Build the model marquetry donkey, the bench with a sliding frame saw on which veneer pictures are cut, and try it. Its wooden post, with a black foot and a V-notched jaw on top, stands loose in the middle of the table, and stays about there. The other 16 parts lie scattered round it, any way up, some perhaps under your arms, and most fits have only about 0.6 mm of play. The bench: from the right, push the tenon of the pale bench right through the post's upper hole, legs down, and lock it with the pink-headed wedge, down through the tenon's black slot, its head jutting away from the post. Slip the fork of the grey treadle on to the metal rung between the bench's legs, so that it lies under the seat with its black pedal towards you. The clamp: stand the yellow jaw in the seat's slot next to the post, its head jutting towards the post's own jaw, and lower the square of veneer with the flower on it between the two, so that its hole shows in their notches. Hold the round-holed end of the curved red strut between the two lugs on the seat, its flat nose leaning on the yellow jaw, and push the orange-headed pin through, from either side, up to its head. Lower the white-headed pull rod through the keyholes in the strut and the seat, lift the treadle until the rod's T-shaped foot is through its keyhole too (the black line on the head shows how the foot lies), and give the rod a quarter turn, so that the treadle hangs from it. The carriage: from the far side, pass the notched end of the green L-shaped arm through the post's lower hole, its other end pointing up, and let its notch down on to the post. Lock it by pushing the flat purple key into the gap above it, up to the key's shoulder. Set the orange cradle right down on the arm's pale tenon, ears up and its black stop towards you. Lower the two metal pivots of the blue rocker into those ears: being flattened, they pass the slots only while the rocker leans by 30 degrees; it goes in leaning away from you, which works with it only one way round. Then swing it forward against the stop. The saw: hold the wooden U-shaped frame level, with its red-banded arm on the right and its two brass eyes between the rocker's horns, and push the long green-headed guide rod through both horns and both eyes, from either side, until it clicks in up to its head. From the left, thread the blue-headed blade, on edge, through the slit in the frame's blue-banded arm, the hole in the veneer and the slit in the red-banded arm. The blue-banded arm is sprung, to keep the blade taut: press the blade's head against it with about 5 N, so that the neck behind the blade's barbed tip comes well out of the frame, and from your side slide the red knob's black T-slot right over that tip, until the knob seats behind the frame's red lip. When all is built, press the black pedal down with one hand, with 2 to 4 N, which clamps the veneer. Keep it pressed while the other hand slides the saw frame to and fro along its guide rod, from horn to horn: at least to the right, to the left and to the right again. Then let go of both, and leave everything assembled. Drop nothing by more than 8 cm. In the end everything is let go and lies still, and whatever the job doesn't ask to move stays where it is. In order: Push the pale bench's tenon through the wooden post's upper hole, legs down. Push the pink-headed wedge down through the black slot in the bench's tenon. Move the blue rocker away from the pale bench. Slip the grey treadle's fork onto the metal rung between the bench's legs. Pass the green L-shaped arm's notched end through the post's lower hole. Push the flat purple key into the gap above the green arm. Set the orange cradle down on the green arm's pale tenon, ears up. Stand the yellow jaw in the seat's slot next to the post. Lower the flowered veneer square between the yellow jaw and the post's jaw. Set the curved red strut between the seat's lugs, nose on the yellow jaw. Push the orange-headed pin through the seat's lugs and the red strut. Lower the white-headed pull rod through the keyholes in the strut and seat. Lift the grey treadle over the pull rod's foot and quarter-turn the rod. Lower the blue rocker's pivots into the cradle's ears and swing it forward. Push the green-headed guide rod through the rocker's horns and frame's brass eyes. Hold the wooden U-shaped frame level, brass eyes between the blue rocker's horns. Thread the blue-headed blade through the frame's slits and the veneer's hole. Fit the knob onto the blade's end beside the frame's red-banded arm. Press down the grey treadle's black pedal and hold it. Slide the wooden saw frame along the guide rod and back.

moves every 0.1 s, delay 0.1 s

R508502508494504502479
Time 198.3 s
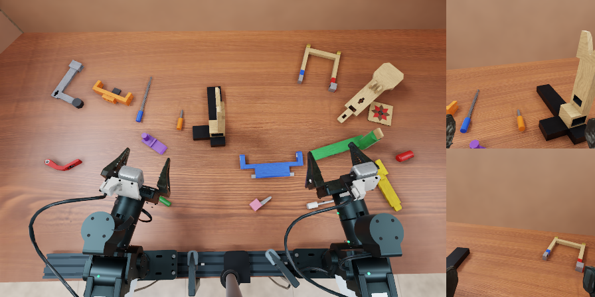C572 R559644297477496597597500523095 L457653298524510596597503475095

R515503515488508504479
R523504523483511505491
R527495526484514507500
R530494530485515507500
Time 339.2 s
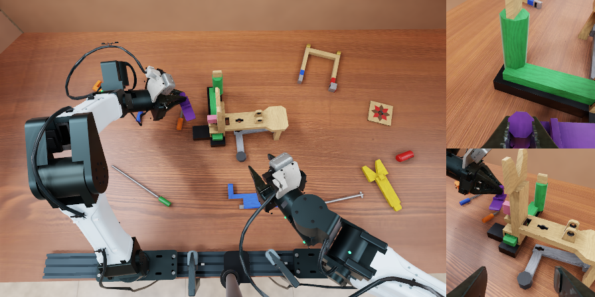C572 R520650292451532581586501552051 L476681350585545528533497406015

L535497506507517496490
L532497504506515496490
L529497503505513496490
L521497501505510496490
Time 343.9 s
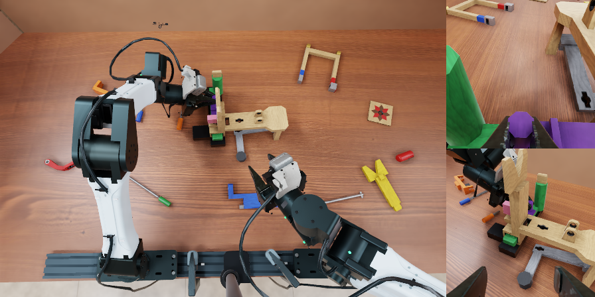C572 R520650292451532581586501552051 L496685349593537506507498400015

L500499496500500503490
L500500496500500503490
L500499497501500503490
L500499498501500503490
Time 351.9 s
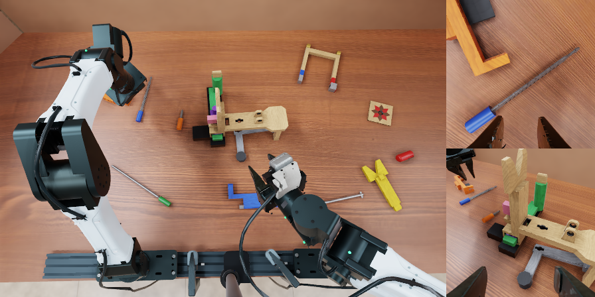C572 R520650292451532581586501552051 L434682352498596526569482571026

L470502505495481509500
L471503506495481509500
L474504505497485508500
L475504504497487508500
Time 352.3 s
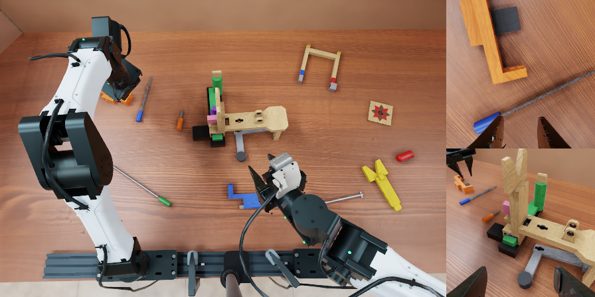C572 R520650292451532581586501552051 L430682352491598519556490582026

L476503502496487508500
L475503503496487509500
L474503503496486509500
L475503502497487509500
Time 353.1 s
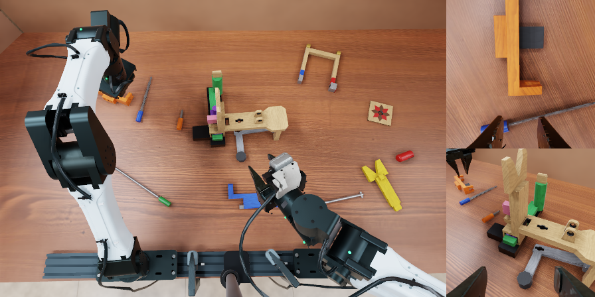C572 R520650292451532581586501552051 L426681352485598510543497590026

L484505502499497507500
L487504501499498505500
L490502502500499504500
L495499502
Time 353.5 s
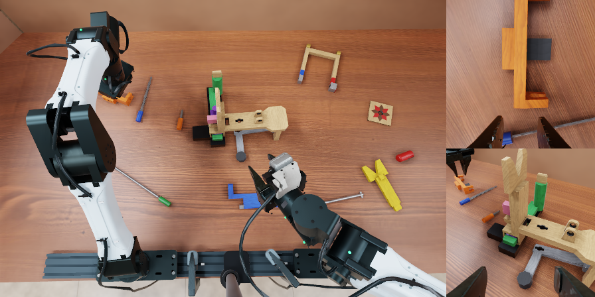C572 R520650292451532581586501552051 L422683352480598508541501591026

L499499502
L501499502
L501500502
L502500502
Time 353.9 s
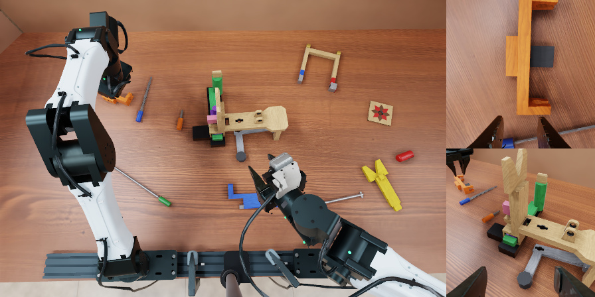C572 R520650292451532581586501552051 L421682352478597509541501591026

L502500501
hold
hold
L500506501500500499512
L497513501500500499512
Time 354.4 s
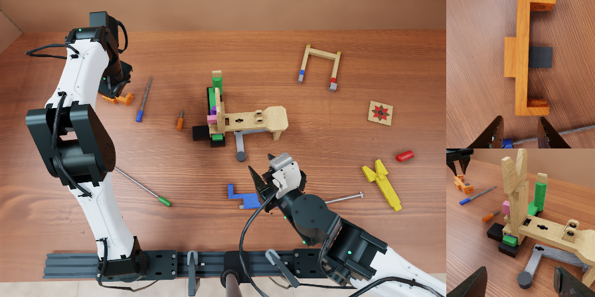C572 R520650292451532581586501552051 L421682353478597510541500591032

L497519500500500499506
L496525496
L496529491495500499500
L497529490495500499500
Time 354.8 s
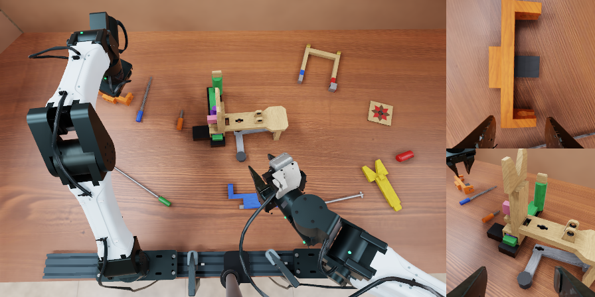C572 R520650292451532581586501552051 L420686356478596514540496591037

L498525490495501499500
L498522489495501499500
L497520490495501499500
L498517490495501499500
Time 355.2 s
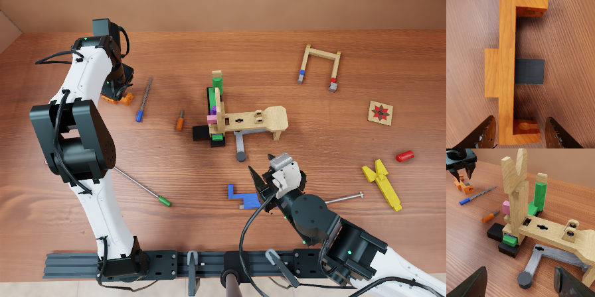C572 R520650292451532581586501552051 L419690356477596514540496592037

L498518490495501499500
L498518490496501499500
L498518490495501499500
L499516488495501499500
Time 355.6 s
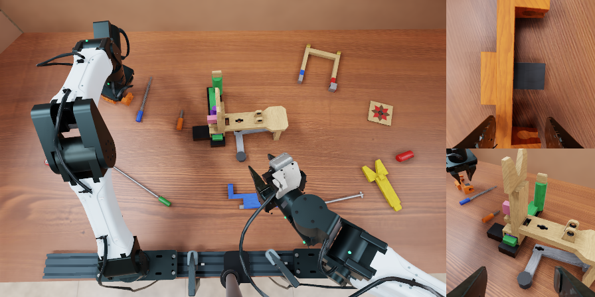C572 R520650292451532581586501552051 L419692357477596514540496592037

L499513489495501499500
L500511490496501499500
L500510490496501499500
L500510490496501499500
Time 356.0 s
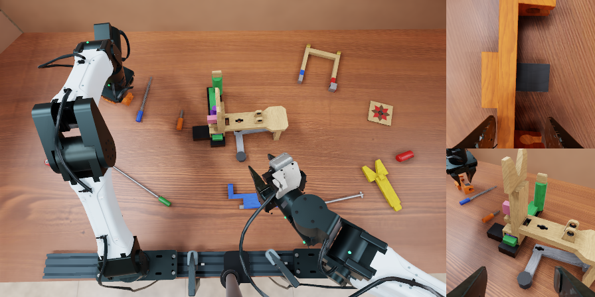C572 R520650292451532581586501552051 L419694356478597512540497592038

L500508492497501499500
L500505495
L500502498
hold
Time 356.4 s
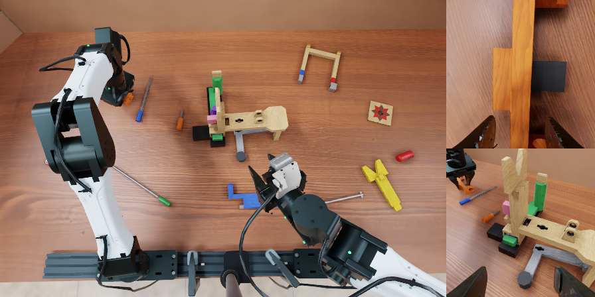C572 R520650292451532581586501552051 L418696354478597510540500592038

hold
hold
L501500500500500499462
L501500500500500499462
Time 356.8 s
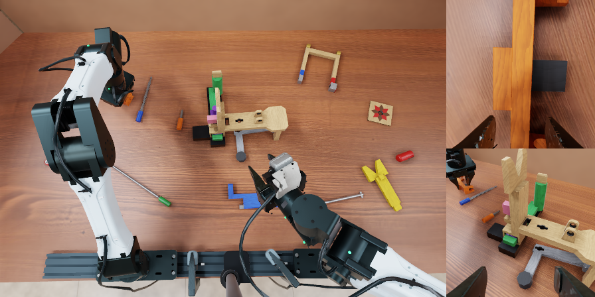C572 R520650292451532581586501552051 L419696354478597510540500591014

L500500500500500500487
L500500500500500500489
L500500500500500500489
L500500500500500500489
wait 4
L500488500
L500476500
L503462500501502499490
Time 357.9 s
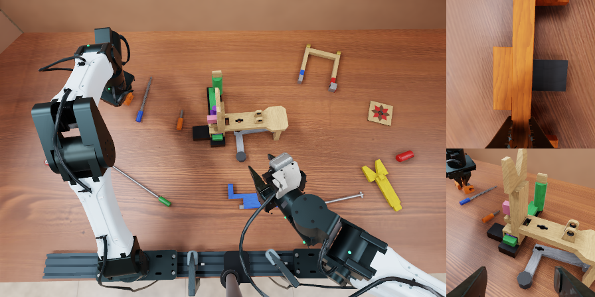C572 R520650292451532581586501552051 L419695352479597507541502591011

L505449503505504498490
L506441506508506498490
L508432504511508498490
L510425504513509498490
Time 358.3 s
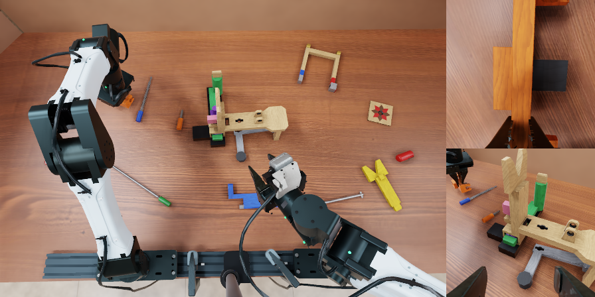C572 R520650292451532581586501552051 L421688349483598505545504589011

L512424500513510497490
L514429495512511496490
L516433493512512496490
L517436489511513496490
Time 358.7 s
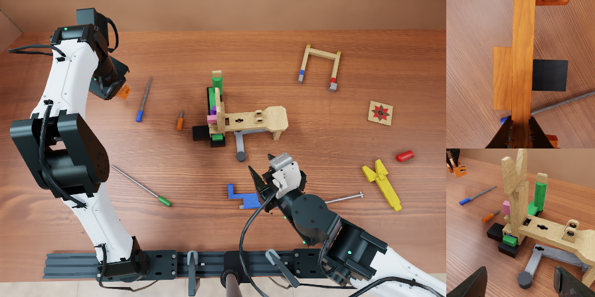C572 R520650292451532581586501552051 L424671348489598514553494585012

L513452491508509498490
L515456487507510497490
L517456483507511497490
L519450480508512496490
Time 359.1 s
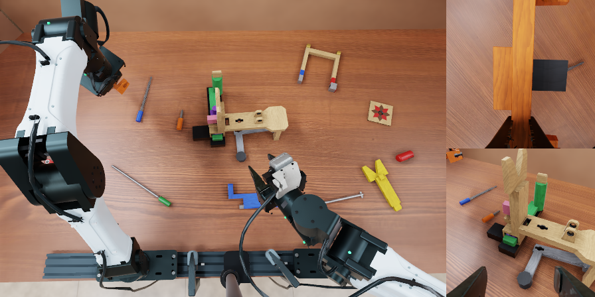C572 R520650292451532581586501552051 L428661344494598519560488579012

L521445478510513496490
L522446476511514496490
L523451474510515496490
R497496494500497505500 L526455472509516496490
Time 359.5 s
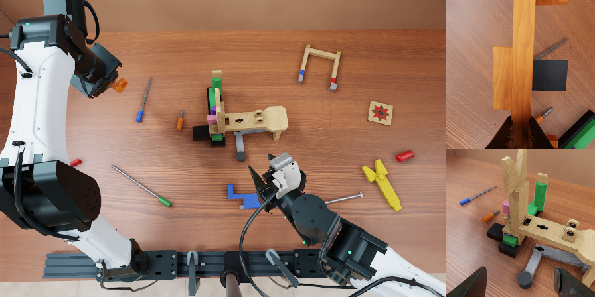C572 R520650292451532581586501552051 L432648338500596527568480570012

R495493488501494510500 L529457472509517495490
R493493484501492512500 L530460473509517495490
R491494480500489514500 L533461472511519495490
R490493477500487515500 L535463470511520495490
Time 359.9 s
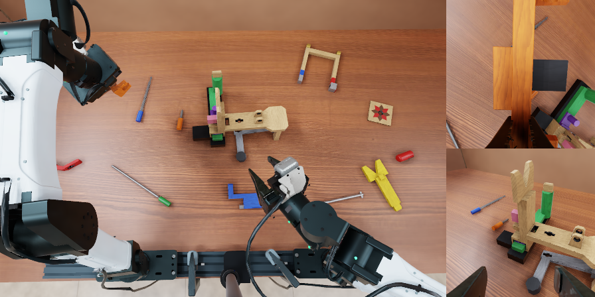C572 R520647288443524579582508557051 L438638331509594533576472558012

R490494479499488514500 L531468473510518495490
R488491479497486512500 L533469473510520494490
R486488477495484511500 L536472471510521494490
R488490481496487508500 L532477475509518495490
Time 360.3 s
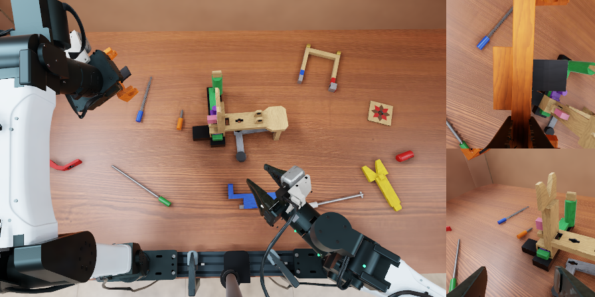C572 R517644282431516571572519566051 L446632324520590538583464542012

R489486491491489500500 L534476474510519494490
R489481500487490493500 L536476472511521493490
R489470507484491492500 L541477470512524492490
R489467509483492492500 L543477470514526492490
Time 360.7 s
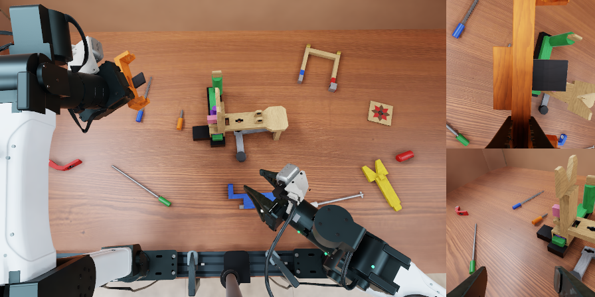C572 R515642282428532562569523569051 L455628317532586539587457524012

R490471509482492493500 L543479473515526491490
R491472509481492495500 L542482475515526491490
R494474510480494497500 L542486477514526491490
R495475511480495498500 L542489478514526491490
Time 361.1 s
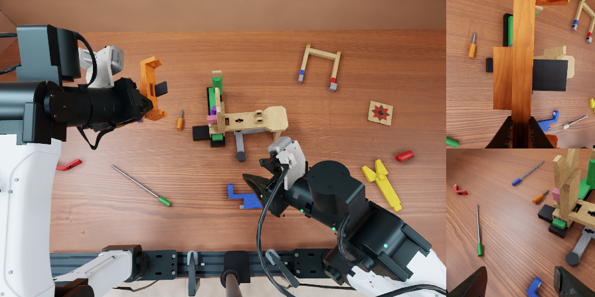C572 R515637286432556548571531563051 L466626311548579539586449498012

R498479512480497500500 L541494481514526490490
R500482514480498501500 L541497482514526490490
R502485514480500502500 L541503484514526490490
R503486515480501502500 L542506485514527490490
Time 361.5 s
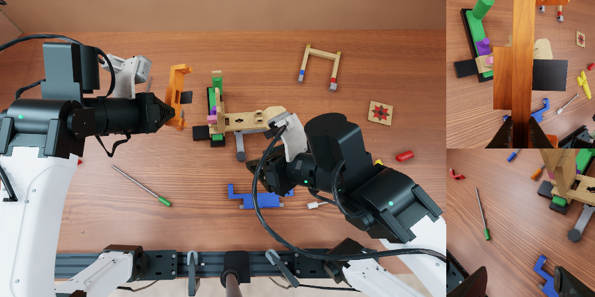C572 R517635291437571532574543551051 L478629309563570535578444472012

R504489515481503503500 L541511485513525490490
R505488515483504504500 L540515486512524491490
R503489512488503504500 L532511486509520492490
R503490512489503505500 L529513485509518492490
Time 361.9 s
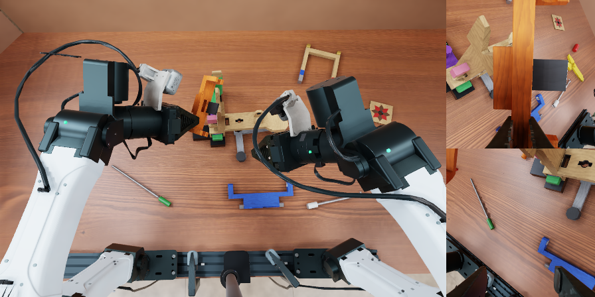C572 R520635295440577520578551537051 L487636308573563528567443452012

R504491511488504505500 L530518487509518492490
R505492512487505505500 L530522484506518493490
R505493513487505505500 L529524481506518493490
R506492514487506505500 L528525480506518493490
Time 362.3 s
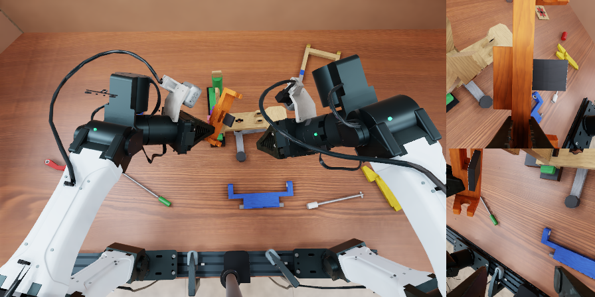C572 R523635298440579510579557522051 L496646307581555520554445436012

R507492514487506505500 L527526478506518493490
R509495514486508505500 L526525475505518493490
R509498514486509505500 L523522474505517493490
R508499513488508504500 L519515476504515493490
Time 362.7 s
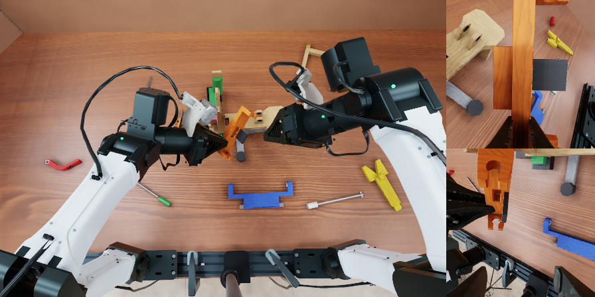C572 R528636302440580501580560505051 L503657302586551511541447425012

R502503512487505503500 L515511478504513494490
R497506512486503503500 L513507480504511494490
R494509512486502503500 L512505481503510495490
R495505509491502503500 L510501485502508496490
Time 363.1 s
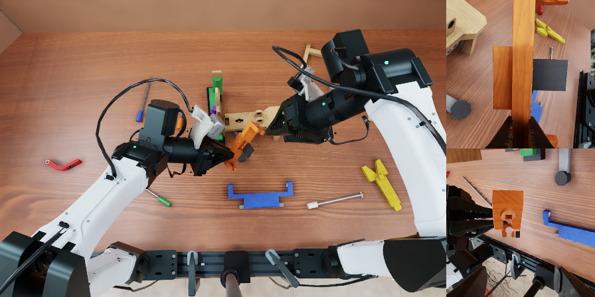C572 R528639304440579491580560492051 L506662297588548505532449420012

R494501507494501504500 L508497489501506496490
R493498506496501504500 L506494492501505496490
R491500506495500504500 L506494492501504497490
R491501505495499503500 L505494492501504497490
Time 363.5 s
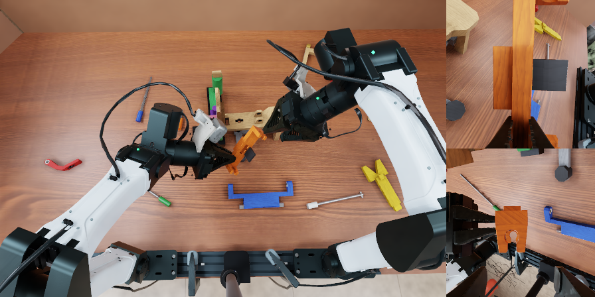C572 R527641305439578486579560488051 L507663296588547503530449420012

R490501505495499503500 L505494492501504497490
R489501504495499503500 L504494494501503497490
R490500503496499503500 L503495496501502498490
R493498502498499503500 L501496498
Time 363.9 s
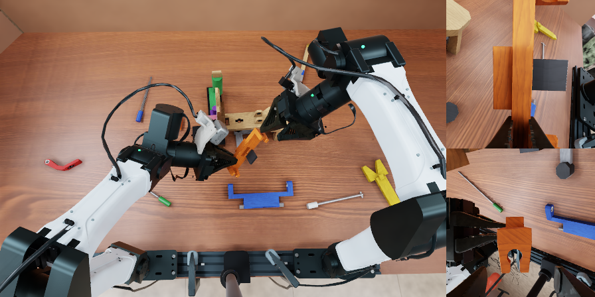C572 R526643306439577482580559486051 L508662295589545501527448419012

R494496503499500503500 L500496499
R495495503500500503500 L500497500
R495496502499500503500 L500497500
R495496502499500503500 L500498500
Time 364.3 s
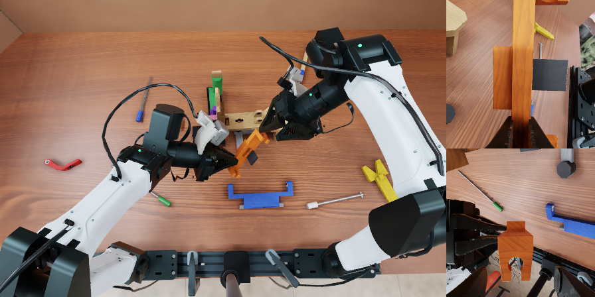C572 R525643306439577481579559486051 L508662294590544500526448419012

R496497502
R497499501
hold
hold
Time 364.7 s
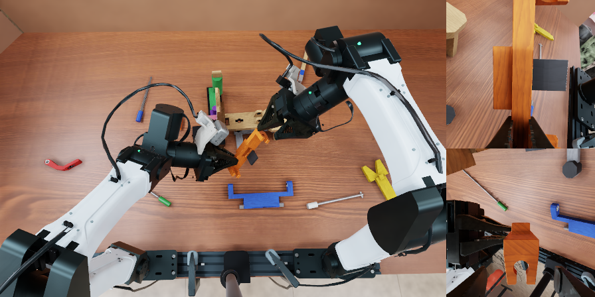C572 R524642307437576481578561486051 L508661294590544501526448418012

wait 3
R498504499
R495507499
R493510497
R494513495497500500500
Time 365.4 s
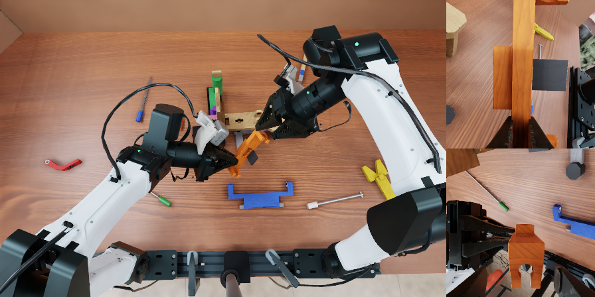C572 R522643307437575482578562487051 L508661294590544501526448418012

R494515493497500500500
R493515494
R494514493
R495511493
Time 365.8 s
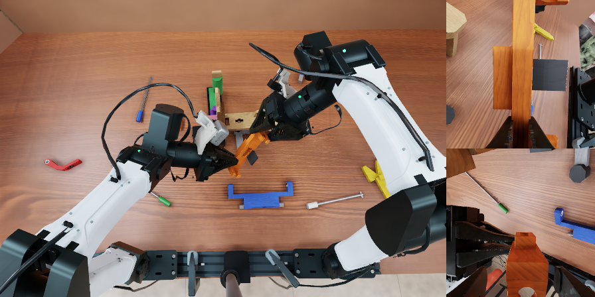C572 R520647307437575480578562488051 L508661294590544501526448418012

R497509494
R497508494
R497508494
R497507494
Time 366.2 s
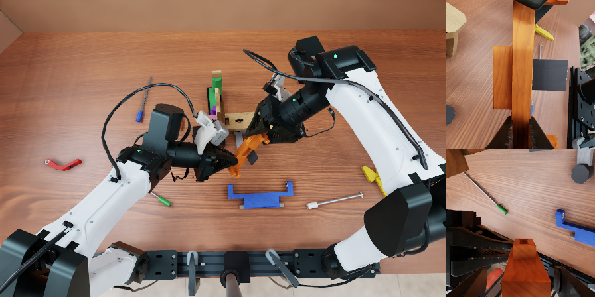C572 R518650306437575480578562487051 L508661294590544501526448418012

R499505494
R500503495
R501501495
R501501495
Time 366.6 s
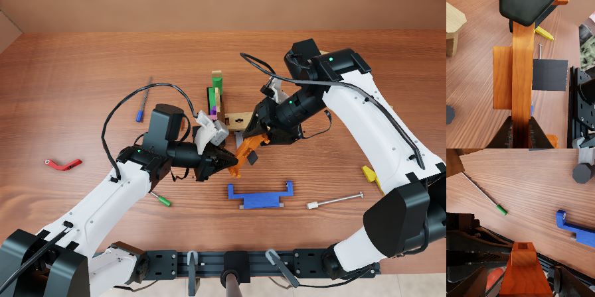C572 R517651306437575479578561486051 L508661294590544501526448418012

R501501496
R502501496
R502500496
R501498497
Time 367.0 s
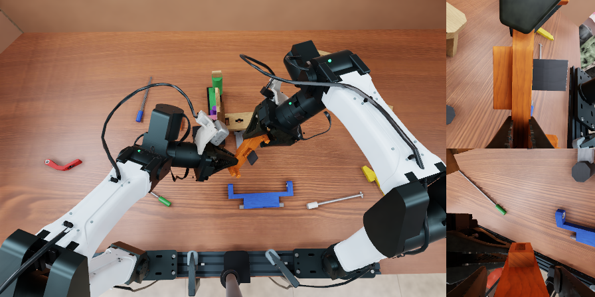C572 R518652305437575479578561485051 L508661294590544501526449418012

R501497499
R500498500
hold
hold
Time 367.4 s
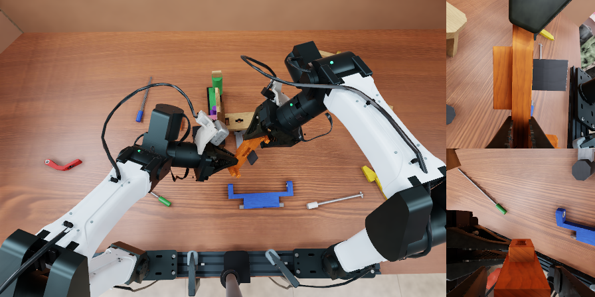C572 R518651305437575480578561486051 L508661294590544501526449418012

R500500500500500500464
R500500500500500500464
R500500500500500500484
R500500500500500500489
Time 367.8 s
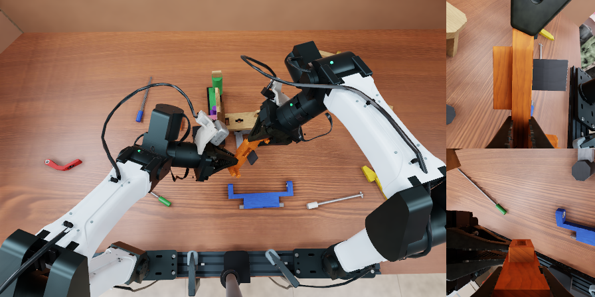C572 R518651305437575480578561486028 L508661294590544501526449418011

R500500500500500500489
R500500500500500500489
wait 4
L500500500500500500515
L500500500500500500515
L500500500500500500512
hold
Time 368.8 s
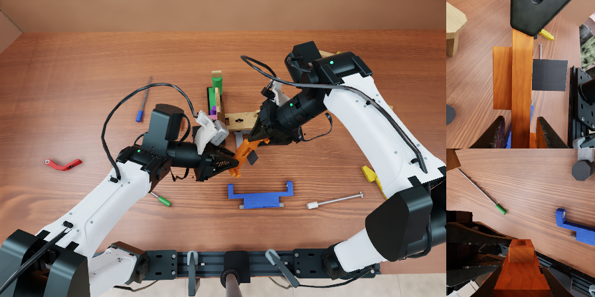C572 R518651305437575480578561486028 L508661294590544501526449418025

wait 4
L493495501
L485490502
R500496505495506501490 L476481505504499500500
R500491511491513502490 L470473509509499499500
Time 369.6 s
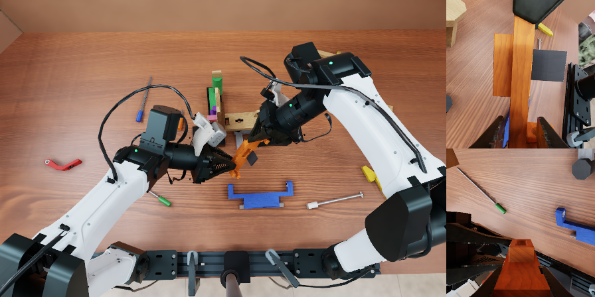C572 R517651304437575479578561485028 L504662292588547499529444423025

R499487515487518503490 L472473510517495498500
R500484519485520504490 L476476510524492498500
R500485521483521504490 L478485504524488499500
R499487520481521504490 L477498500518485501500
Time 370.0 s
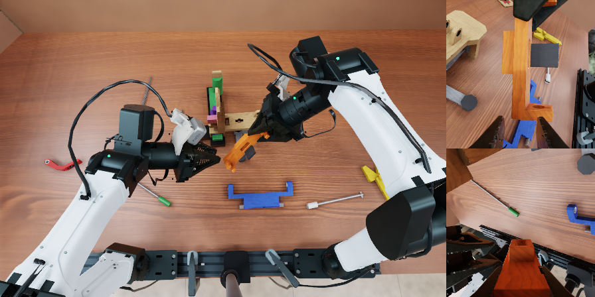C572 R518647308432571483572561465028 L496653295589543517534463414025

R500488520480521504490 L476504501514483502500
R501487521480521505490 L475505503512481502500
R501487522480520505490 L475505504512480502500
R501487523479520506490 L474505505512480502500
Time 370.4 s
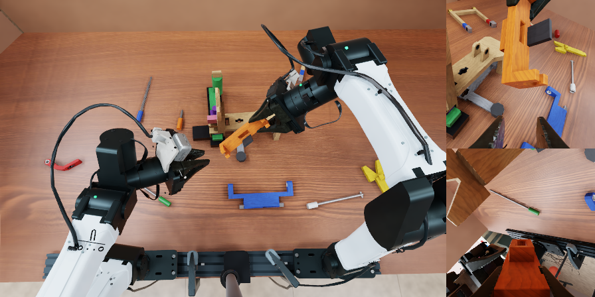C572 R518643312426565485560555442028 L489651294584536540548483414025

R501487523479519506490 L474505505512479502500
R502487524479519506490 L473505506512479501500
R501488526479519506490 L473504507512479501500
R501489527478519506490 L473505507511479500500
